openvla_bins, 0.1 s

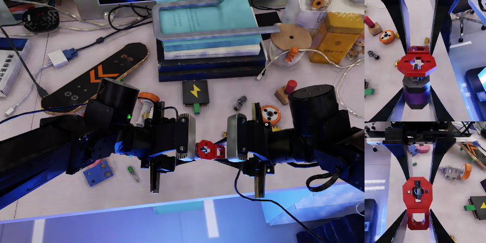R 74 58 538, -83 13 55, 5 -95 30, 27. L 14 59 555, 81 22 55, -4 95 -31, 29. Camera 605, 0 -49 -87

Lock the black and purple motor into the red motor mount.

128 128 128 128 128 129 0 128 128 128 128 128 128 0
